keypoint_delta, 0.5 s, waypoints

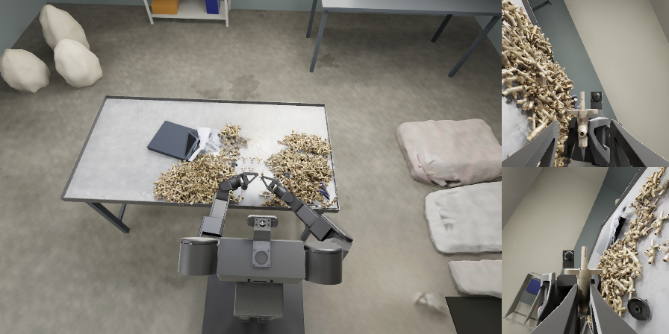R 78 1238 678, -77 -12 63, 17 91 38, 11. L 37 1229 690, 93 -9 35, 7 -91 -41, 49. Camera 1373, 1 86 52, 100 -1 0

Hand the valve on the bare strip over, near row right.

R500494501502507504498486496 L510494503501498495500506499
